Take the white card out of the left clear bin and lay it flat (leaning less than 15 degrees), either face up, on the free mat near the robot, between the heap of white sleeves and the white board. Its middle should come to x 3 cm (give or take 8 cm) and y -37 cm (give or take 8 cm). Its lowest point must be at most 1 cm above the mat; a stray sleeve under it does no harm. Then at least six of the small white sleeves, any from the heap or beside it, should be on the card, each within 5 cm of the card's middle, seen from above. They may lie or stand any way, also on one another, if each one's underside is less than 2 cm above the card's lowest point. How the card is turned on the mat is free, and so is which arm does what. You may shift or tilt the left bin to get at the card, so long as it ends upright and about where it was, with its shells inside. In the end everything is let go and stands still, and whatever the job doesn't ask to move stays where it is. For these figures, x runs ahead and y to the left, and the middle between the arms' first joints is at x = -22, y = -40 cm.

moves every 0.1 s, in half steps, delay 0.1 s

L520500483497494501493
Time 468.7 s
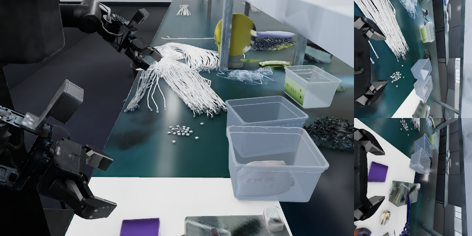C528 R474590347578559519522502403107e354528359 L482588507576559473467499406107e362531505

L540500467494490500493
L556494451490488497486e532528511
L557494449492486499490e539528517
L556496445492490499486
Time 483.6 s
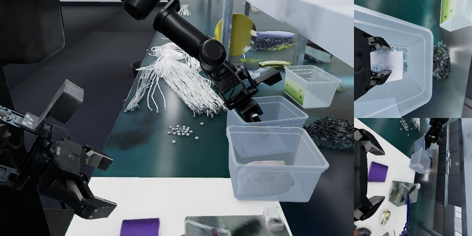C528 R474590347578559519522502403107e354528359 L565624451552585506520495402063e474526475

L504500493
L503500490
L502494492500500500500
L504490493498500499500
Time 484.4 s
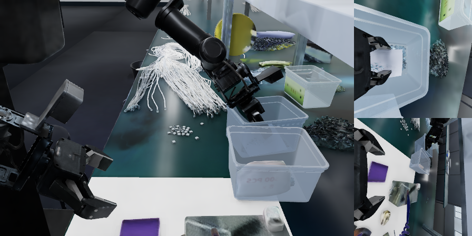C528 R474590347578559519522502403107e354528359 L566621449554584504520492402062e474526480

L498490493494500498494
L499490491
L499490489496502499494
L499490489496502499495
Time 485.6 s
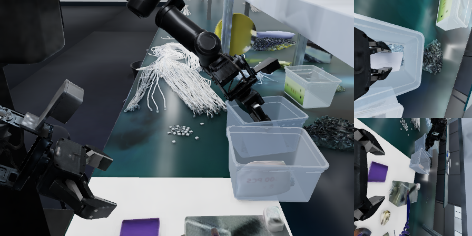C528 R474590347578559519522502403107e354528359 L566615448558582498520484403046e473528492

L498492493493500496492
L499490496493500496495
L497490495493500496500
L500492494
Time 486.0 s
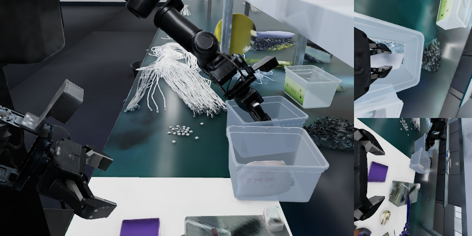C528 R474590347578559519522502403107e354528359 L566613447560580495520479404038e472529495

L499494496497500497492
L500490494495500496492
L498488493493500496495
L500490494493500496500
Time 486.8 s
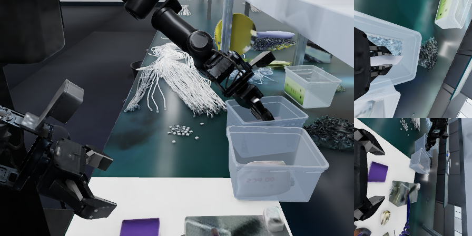C528 R474590347578559519522502403107e354528359 L566610445565575490519471406027e470530498

hold
hold
hold
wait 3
L504488489496496492485
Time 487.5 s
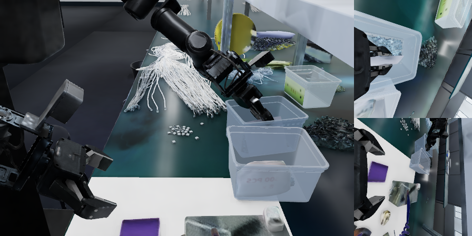C528 R474590347578559519522502403107e354528359 L566610445565575489518471406026e470531499

L509476480491494482485
L504482474495494484485
L499490477499496489492
L498496480499498496490
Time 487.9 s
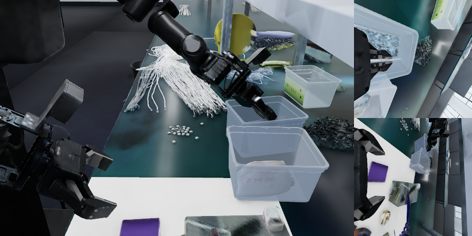C528 R474590347578559519522502403107e354528359 L568605441574567490519466408005e468532498

L496502492500500500495
L497502495
L497502495
L497502495
L496476505502498492499
L497450516503494484499
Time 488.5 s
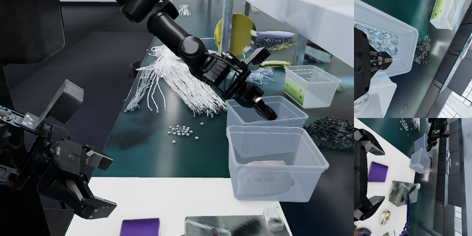C528 R474590347578559519522502403107e354528359 L568603441575565492519466408001e467533500

L495422528502494480499
L491410535505494478499
L486398537502496486499
L476396534e482482574
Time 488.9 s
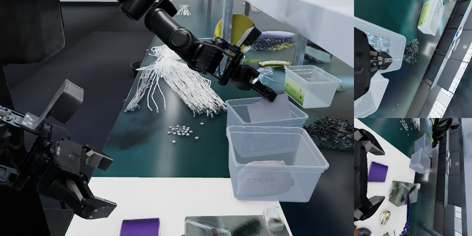C528 R474590347578559519522502403107e354528359 L565586447583555497519466408001e465531510

L483400532e484482562
L487414527
L489446520
L496460513
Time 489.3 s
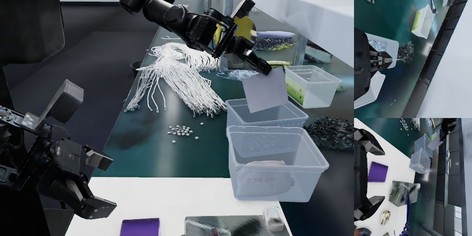C528 R474590347578559519522502403107e354528359 L562570453584555496519466408001e463528520

L498480508
L501490504
hold
hold
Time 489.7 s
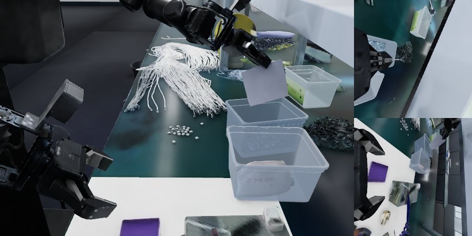C528 R474590347578559519522502403107e354528359 L562567453584555496518466408001e463527522

hold
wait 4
L475504498497504503499
L449508496492508504499
L432512496492510506499
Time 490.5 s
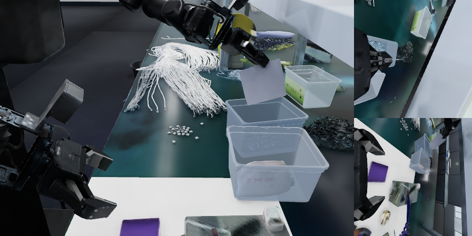C528 R474590347578559519522502403107e354528359 L557567453583555493516464408001e460526525

L427514497492512506499
L428512495492512506499
L425516497491512508499
L424516494491512508499e451506532
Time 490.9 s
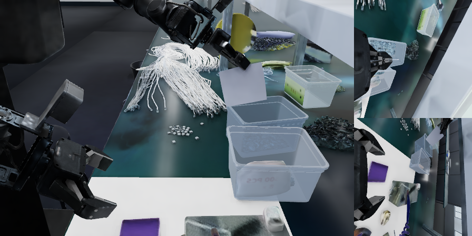C528 R474590347578559519522502403107e354528359 L545569453580558484511459409001e454526532

L423518498492510506499e450506532
L425520497490512505499
L427526497490512505499
L430534496489512507499
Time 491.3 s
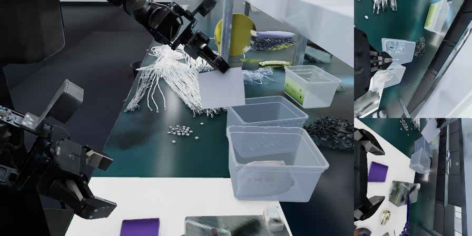C528 R474590347578559519522502403107e354528359 L529572452576559472504453412001e444525540

L430540496489512507499
L434546497488510504499
L436550496488510504499e456506513
L435554498490512505499
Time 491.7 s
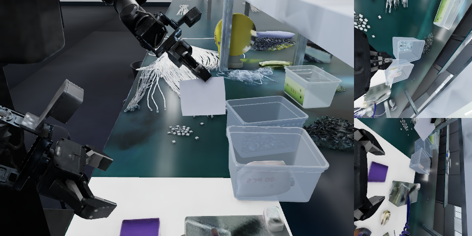C528 R474590347578559519522502403107e354528359 L518578450572558461498446416001e438524544

L439552499488510504499
L441554502488510504499
L437556500490510505499
L438556503490510505499
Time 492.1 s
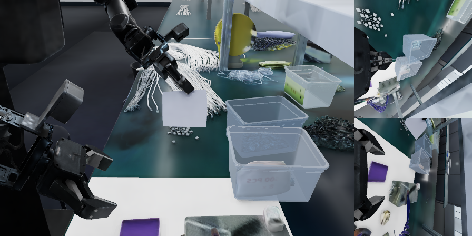C528 R474590347578559519522502403107e354528359 L504589449567554449492437423001e430525546

L439556499490510505499
L441556502491510503499
L439554499488510504499
L437554498488510504499
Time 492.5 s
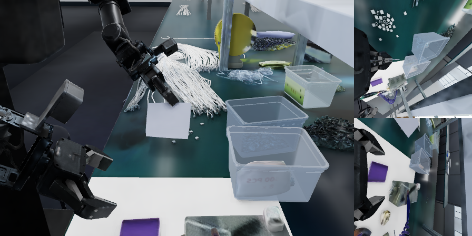C528 R474590347578559519522502403107e354528359 L493598448561550439487430430001e426526546

L440552497490510505499e469516492
L460534500495506503499e477512494
L468528500495504503499
L470526496493506502499
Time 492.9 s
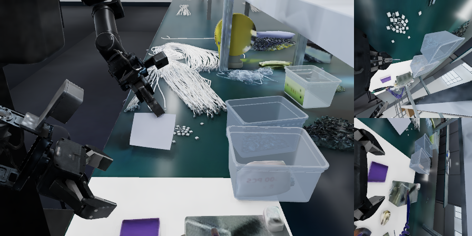C528 R474590347578559519522502403107e354528359 L485605448557547432484426435001e422528545

L465532497495506503499
L473524498495504503499
L477518499496504501499
L481516500
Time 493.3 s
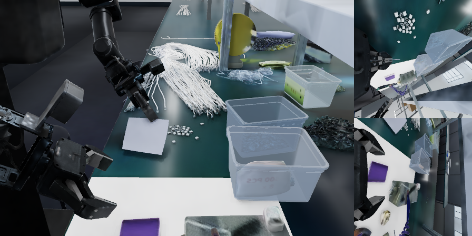C528 R474590347578559519522502403107e354528359 L479609447553545428482423439002e420529544

L482516498497502501499
L484512497
L488512498497502501499
L488510498
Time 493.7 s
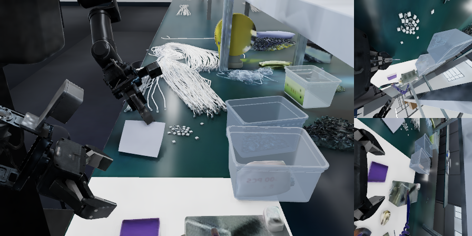C528 R474590347578559519522502403107e354528359 L477611447552544427482422440002e420530543

L488512498497502501499
L486510498
L490508499
L492506498
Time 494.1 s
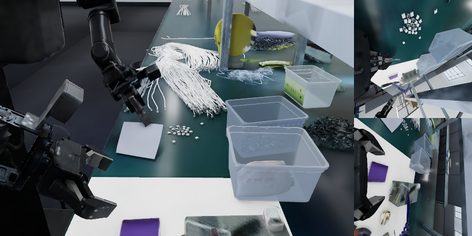C528 R474590347578559519522502403107e354528359 L475613447551544426482421441002e419530543

L496504499
L496502499
L496502499
L496502499
hold
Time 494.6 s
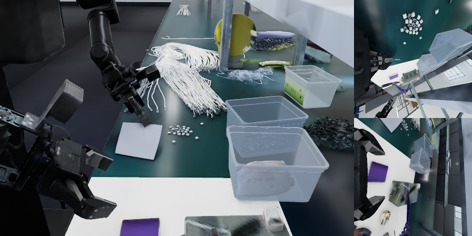C528 R474590347578559519522502403107e354528359 L475613447551543426482421441002e419531543

hold
hold
L500512506502502501514
L502526513503502499511
L504532514516502495517
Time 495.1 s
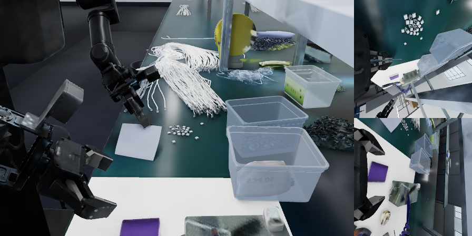C528 R474590347578559519522502403107e354528359 L475616448551544426481422441011e419531542

L505534510528500492510
L506528508530500491511
L504530508531500489506
L508518520533500490506
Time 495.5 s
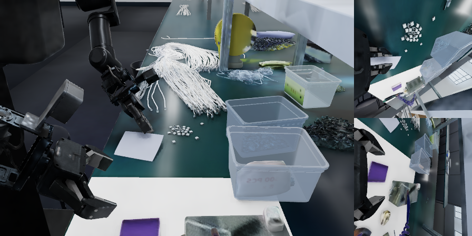C528 R474590347578559519522502403107e354528359 L475623451554556437476439425024e420532541

L510506528533500490500
L516484528529508501500
L517474526529514514500
L539470521529514514510
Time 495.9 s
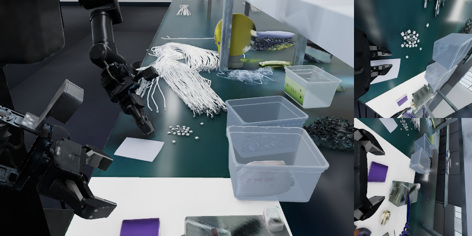C528 R474590347578559519522502403107e354528359 L476623457550571450473458414027e424530543

L551478512529514516510e545484504
L561486507529516516516
L568488505527516513512
L570492506527516513513
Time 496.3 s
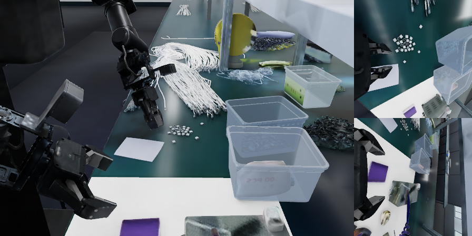C528 R474590347578559519522502403107e354528359 L484622459533586462467473410045e434527542

L569496508529514514508
L571498507529514514505
L566500505527514513500
L547498503516508508500
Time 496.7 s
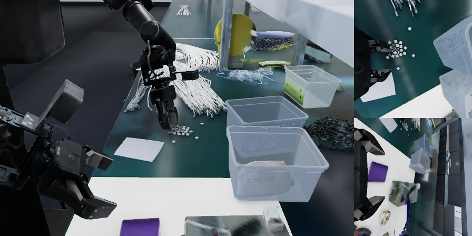C528 R474590347578559519522502403107e354528359 L495623461518596479460488409053e448529534

L535500503513506506500
L527506509516508509500
L530502504515506507500
L527502502511504506500e526506464
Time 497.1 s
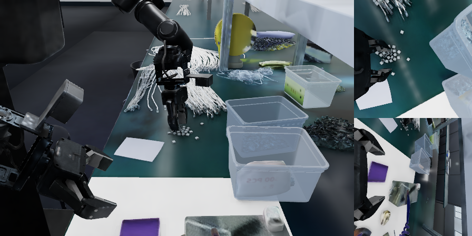C528 R474590347578559519522502403107e354528359 L501624462512598488456494410053e456529526

L515502501507504504500
L515500501506502502500
L514500502506502502500
L514500502507504504500
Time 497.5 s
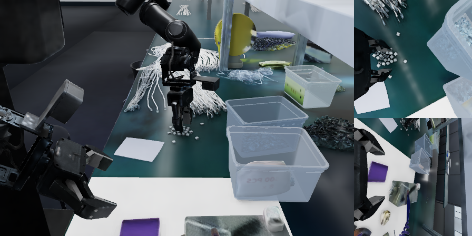C528 R474590347578559519522502403107e354528359 L503625463509599492454497411053e460530521

L511500504507504504500
L514500502505504504500
L510500503
L508498501
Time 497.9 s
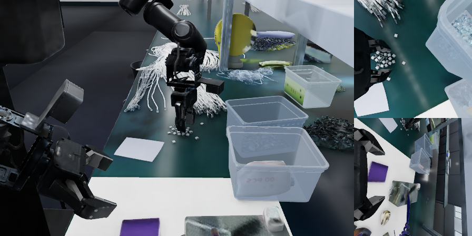C528 R474590347578559519522502403107e354528359 L505625463506600495452499412053e463529518

hold
hold
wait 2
L509506497502500501491
L520514492502500501491
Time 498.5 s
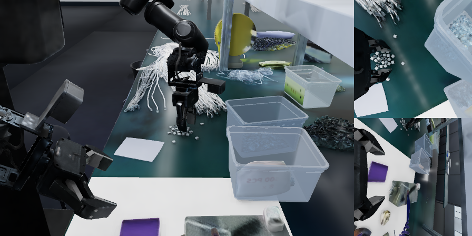C528 R474590347578559519522502403107e354528359 L506625463506600496452499412051e464529516

L520512490502500501494
L515508494
L507510498
L502512501
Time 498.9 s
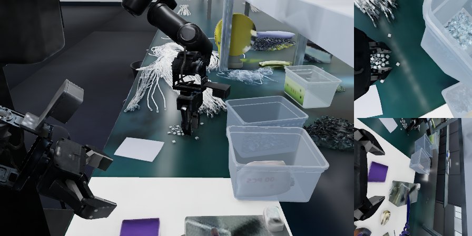C528 R474590347578559519522502403107e354528359 L509628462506600497452500412045e466529512

L502512501
L501510498
L501510498
L501510498
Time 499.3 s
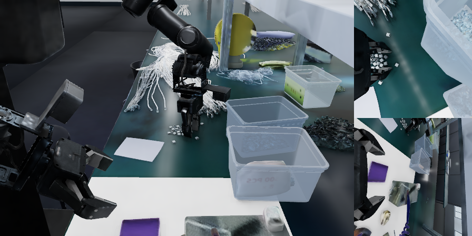C528 R474590347578559519522502403107e354528359 L510630461506600497452500412045e466530511

L500506500500500500491
L500500500500500500491
L500498500500500500486
L499498502501500498490
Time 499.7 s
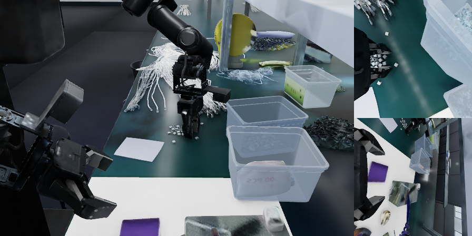C528 R474590347578559519522502403107e354528359 L510630461506600497452500412036e466530511

L499498502501500498486
L499500502500500500490
L501500503500500500473
L501500504500500500476
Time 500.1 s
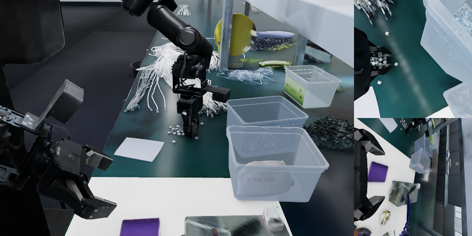C528 R474590347578559519522502403107e354528359 L509630461506600497451500413024e466530511

L501500504500500500476
L501500503500500500476
hold
hold
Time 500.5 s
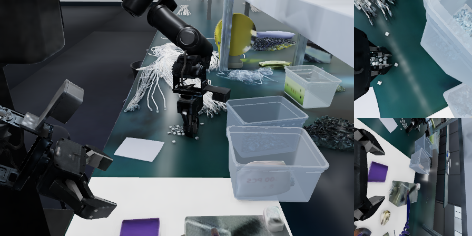C528 R474590347578559519522502403107e354528359 L510630461506600497451500413024e466530512

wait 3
L500486500
L500472500
L485464489
L471464480
L446480472
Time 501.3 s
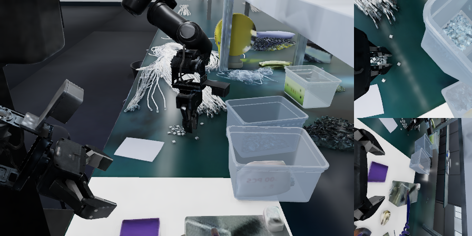C528 R474590347578559519522502403107e354528359 L507624461506600498452501412024e464530514

L437492467
L430500464
L430498464
L430500464e459532503
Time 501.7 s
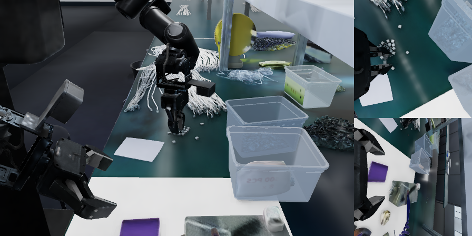C528 R474590347578559519522502403107e354528359 L494623455507600498451501413024e458534517

L430502464e456532498
L426504461
L429504460
L456502473
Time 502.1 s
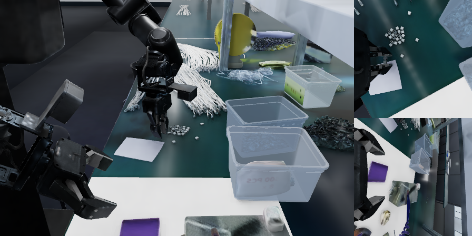C528 R474590347578559519522502403107e354528359 L481624449507600498452501412024e452539517

L459504476
L461504477
L454504472
L471502480
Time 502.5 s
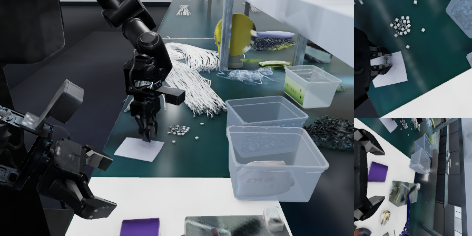C528 R474590347578559519522502403107e354528359 L474625446506600497452501412024e448541517

L478502484
L481504487
L480504485
L482502486
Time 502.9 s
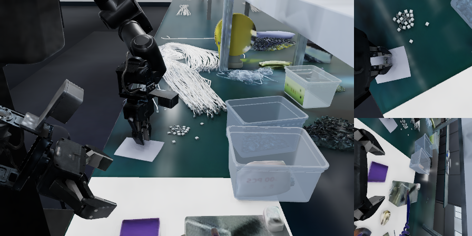C528 R474590347578559519522502403107e354528359 L470627444506600497452501413024e446542516

L485500487
L490504491
L494508492
L496510492
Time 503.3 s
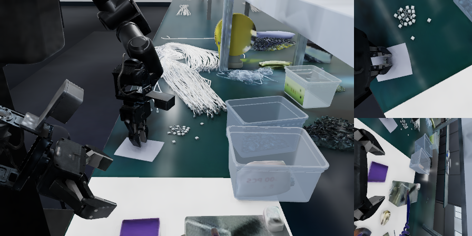C528 R474590347578559519522502403107e354528359 L468628443506600497451501413024e445543516

L496508494
L496504494
L497500495
L498500493
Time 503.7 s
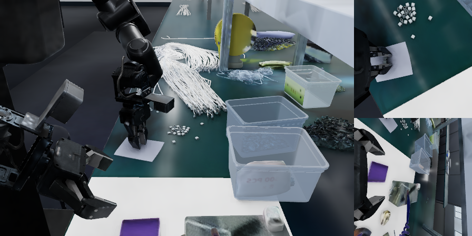C528 R474590347578559519522502403107e354528359 L468629443506600497451501413024e445543515

L498498493
L499498496
hold
hold
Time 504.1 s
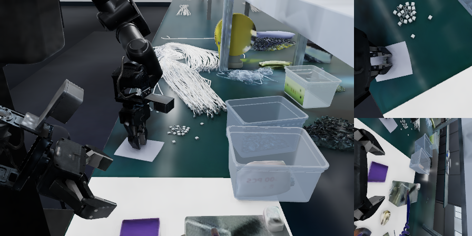C528 R474590347578559519522502403107e354528359 L468629443506600497451500413024e445543515

hold
L499500497500498500514
L499500497500498500513
L501498498500500500511
L502496501
L502486501
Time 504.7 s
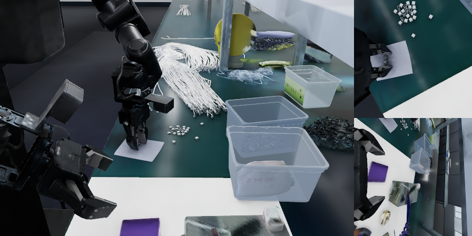C528 R474590347578559519522502403107e354528359 L468629442506600497452500412035e445543515

L502476501
L520474515501498498510
L537478527501498498510
L555488539503496499520
